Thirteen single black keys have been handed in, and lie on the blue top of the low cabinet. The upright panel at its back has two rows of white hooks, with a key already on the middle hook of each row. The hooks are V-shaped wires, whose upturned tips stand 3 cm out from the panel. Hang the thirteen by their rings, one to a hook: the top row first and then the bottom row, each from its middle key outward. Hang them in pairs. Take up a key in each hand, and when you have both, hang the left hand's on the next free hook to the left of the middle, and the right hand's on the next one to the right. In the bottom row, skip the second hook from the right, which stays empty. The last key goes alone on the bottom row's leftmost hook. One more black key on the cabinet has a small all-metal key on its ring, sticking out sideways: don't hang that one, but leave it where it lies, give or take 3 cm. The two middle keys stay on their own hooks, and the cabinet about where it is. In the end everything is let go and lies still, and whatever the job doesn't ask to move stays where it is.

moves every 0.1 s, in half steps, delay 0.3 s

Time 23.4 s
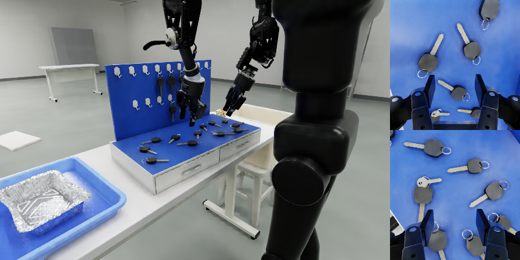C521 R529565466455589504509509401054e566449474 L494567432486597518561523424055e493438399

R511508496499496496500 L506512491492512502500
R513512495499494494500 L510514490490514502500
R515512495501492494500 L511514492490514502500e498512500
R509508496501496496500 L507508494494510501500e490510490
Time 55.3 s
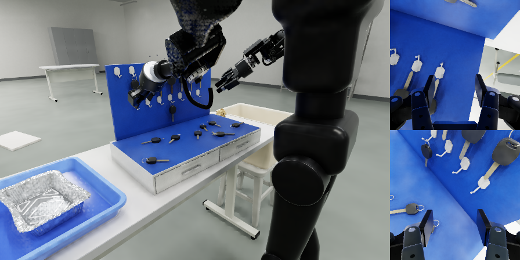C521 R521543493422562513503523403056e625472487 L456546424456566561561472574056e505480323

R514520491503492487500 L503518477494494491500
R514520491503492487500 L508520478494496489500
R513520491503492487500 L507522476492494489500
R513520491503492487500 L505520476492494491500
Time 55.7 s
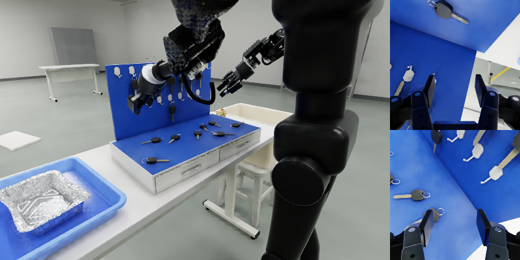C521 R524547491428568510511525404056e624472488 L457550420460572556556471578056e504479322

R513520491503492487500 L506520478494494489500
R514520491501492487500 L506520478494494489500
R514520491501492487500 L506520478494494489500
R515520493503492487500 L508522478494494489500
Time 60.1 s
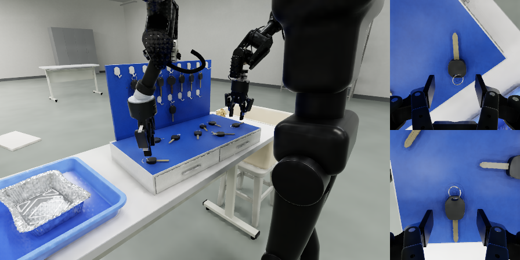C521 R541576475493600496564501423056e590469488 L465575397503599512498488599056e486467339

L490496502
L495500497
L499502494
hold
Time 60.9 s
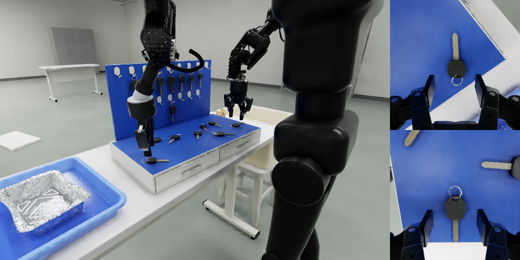C521 R541577475495600496564500423056e587469488 L465576397503599512498488599056e485466341

R500518500 L500518500
R500524500 L502526500
R500526500 L506528501e493500526
R502526500 L506526501e492496528
R502524500 L494516511
R502518500 L496512511
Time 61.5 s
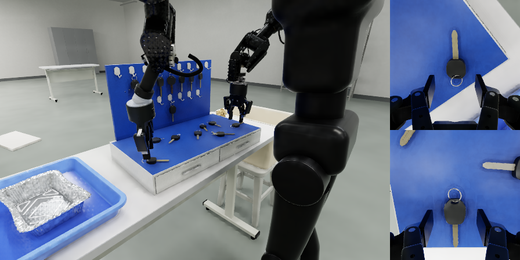C521 R540581476495600496564500423056e587471487 L466581395504599511497489599056e485467343

R502512500 L504512501
R502506500e491496498 L504508501e493492516
Re491492498 L504504499e491488518
R498500502502498502461 L496496511502502500460
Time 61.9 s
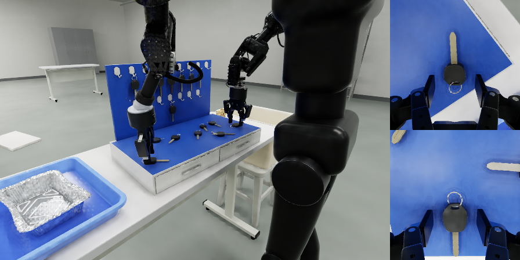C521 R541584475495600496564500423056e585473487 L465583397503599512497488599056e484467346

R498500502500498502461 L498496509502502500460
R502500500500498500473 L502500502500500500470
R502500502500500500488 L502500502500500500486
R500500502500500500488 L504502501500500500486
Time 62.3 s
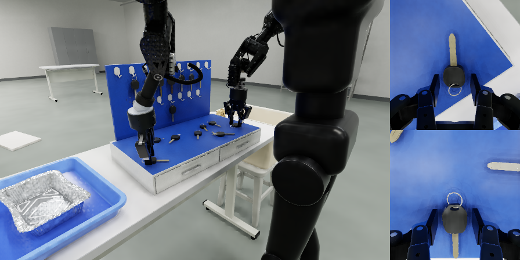C521 R541585475494600496565501424029e585473486 L465583397503599512498488599029e483466348

R500500502500500500488 L502502502500500498486
R500494502 L502494500
R500486502 L502486500
R500478500 L498476500
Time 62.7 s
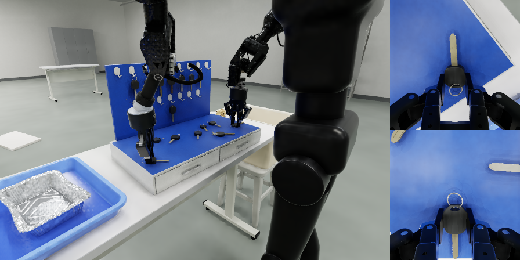C521 R541585475494600496564501424029e585473487 L465583397503599512497488599029e483465348

R500474498 L494470501
R496474501502508510490 L493470504510502510490e493470487
R492474502502514520490 L491474506520504518490e499472476
R495476505503516524490 L490472510521506520490
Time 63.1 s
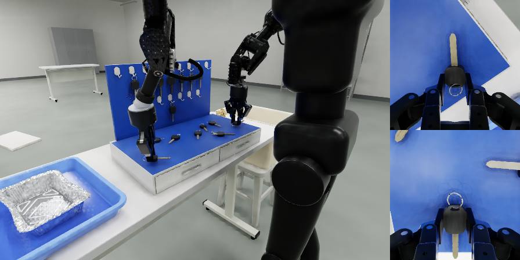C521 R541581476495600496564501423029e587470487 L466580397504599512498489599029e483463347

R493478506501518524490 L488474511518504519490
R491478506500518520490 L491478508516504517490
R491478508500516518490 L492480510513504516490
R490478510500514518490 L492480512509504514490
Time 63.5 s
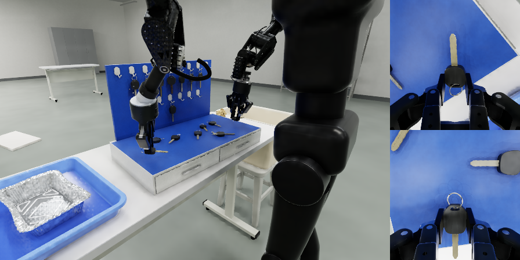C521 R539576478479598500554512417030e595468489 L464574400492596526504475597029e483460343

R490478512500514518490 L490480512509504514490
R488478511499514516490e523488501 L491480514509504514490
R488478511499514515490e520488500 L490482512507502513490
R488478513501512514490 L491480514507504513490
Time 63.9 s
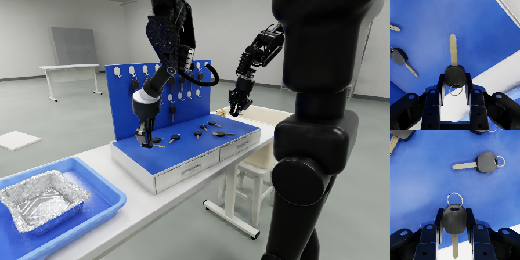C521 R537570481466594504543519412030e603467490 L462570403482592534511468594029e484459340

R486476513499512515490 L491480516507504513490
R488478511499512515490 L493480516506504511490
R489478515499512515490 L491480516506504511490
R490478512499510513490 L489480517506504511490
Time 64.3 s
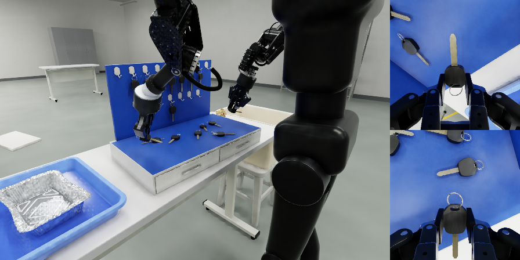C521 R535566484458590507532522408030e608466491 L460565405474588539517464592029e484460340

R488478513499510513490 L489480517504504511490
R486478511499512515490 L491480516504504511490e506512491
R488478513499512513490 L490478518505504513490e508512488
R488478513499510513490 L493486507502504512490
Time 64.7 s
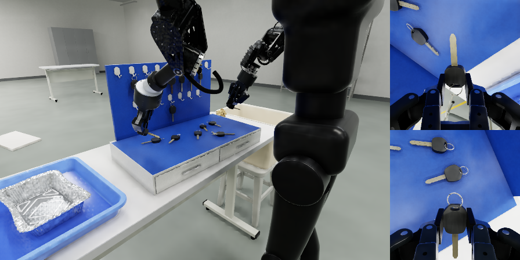C521 R533561487450586510523524406030e612465490 L458561409468584543522463590029e484460340

R487476515499510513490 L492484510502504510490
R488478513499510513490 L489480515504504509490
R486476513499510513490 L487478517504504511490
R488478513499510513490 L489478517502504512490e508514490
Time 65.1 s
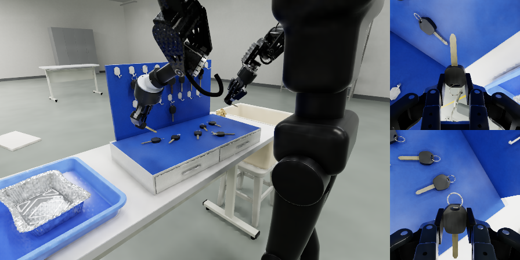C521 R531556491444582514513525404030e615464490 L456557412462580547529462588029e485462339

R487476515499512513490 L487478517502504512490e510516488
R488478513499512513490 L493488506502502510490
R488476513499510513490 L489486506502502510490
R490478512499510513490 L486480513502504512490
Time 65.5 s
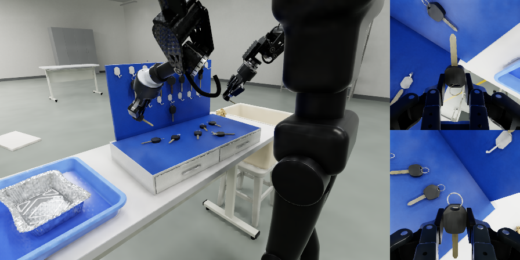C521 R529551494438577518503525403030e617464489 L454552416457575551535462586029e485463338

R488476513499510513490 L484480513503504514490
R488478511499510513490 L485478515503504514490e509512492
R486476513499510513490 L485478515500504512490e510514488
R488478513499510513490 L489488506500504510490
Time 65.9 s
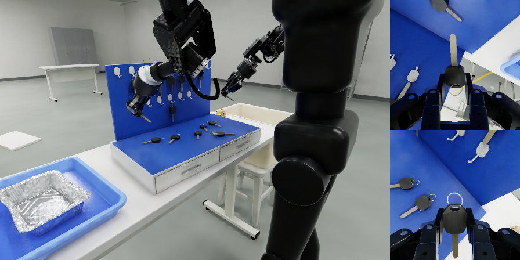C521 R528547497434571522494524403030e620464489 L452549418453570553541464584029e486464338

R489476515499510515490 L489488506500504510490
R490478512497510515490 L486480511500504512490
R488476513497510513490 L484478513501504514490
R488476513499510513490 L485476515503504514490e510514490
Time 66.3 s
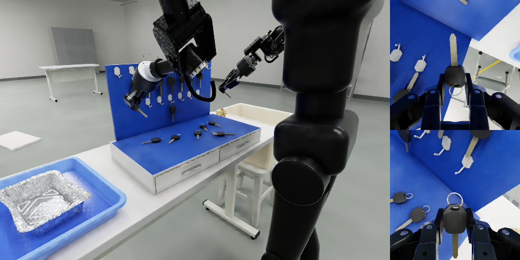C521 R526542500429565527484522404030e621464489 L450545422449566556547467582029e487466337

R488474513499510515490 L485478515503504514490e511516485
R490478512499512515490 L489490504500504510490
R489476515499512515490 L489488506499506513490
R488478511497510515490 L486478513501506514490
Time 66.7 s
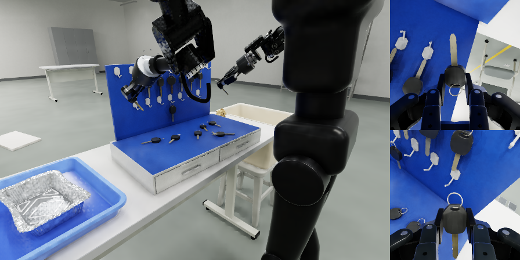C521 R524537503425559531475519405030e622464488 L447539425445559559553470579029e487467337

R488476511497510517490 L484478511501506514490e509514492
R490476510497512517490 L484476513501506516490e512516489
R490476510497512517490 L489488504499506515490
R487478509498512519490 L489486508499506516490
